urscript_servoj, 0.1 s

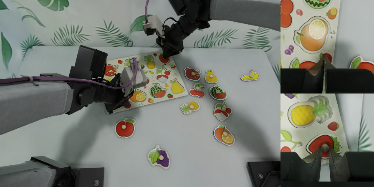R joints 31 137 113 -45 -24 -51, 432 -5 28, 8 51 -86, 100 -8 5, 11. L joints -21 81 29 -5 34 40, 232 142 25, 22 -68 -70, -95 -33 2, 0. Camera 12 114 512, 46 -3 -89, -3 -100 2
servoj([0.5388, 2.3955, 1.9768, -0.7836, -0.4130, -0.8927]) # right
rq_move(222) # right
servoj([-0.3600, 1.4101, 0.5066, -0.0957, 0.5957, 0.6903]) # left
rq_move(255) # left

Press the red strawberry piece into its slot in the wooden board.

servoj([0.5382, 2.3954, 1.9754, -0.7799, -0.4133, -0.8926]) # right
rq_move(127) # right
servoj([-0.3596, 1.4191, 0.5038, -0.1059, 0.5703, 0.6851]) # left
